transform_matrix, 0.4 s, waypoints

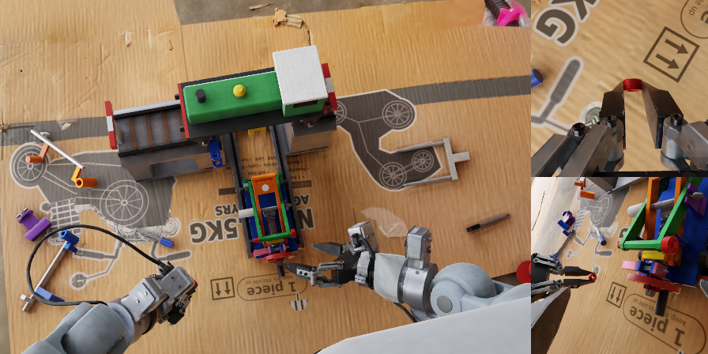R 258 -28 105, 45 75 -48, 31 -64 -70, 101. L 259 174 31, 26 -44 -86, -88 -48 -2, 15. Camera 110 65 1206, 26 -6 -96, -22 -98 0
right matrix: 0.834 0.315 0.452 0.258 -0.165 -0.641 0.750 -0.028 0.526 -0.700 -0.483 0.105; gripper: 0.101
left matrix: 0.408 -0.875 0.260 0.259 -0.755 -0.484 -0.443 0.174 0.513 -0.016 -0.858 0.031; gripper: 0.015

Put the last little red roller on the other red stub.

left matrix: 0.035 -0.995 0.094 0.295 -0.859 -0.079 -0.506 0.096 0.510 -0.063 -0.858 0.083; gripper: 0.000
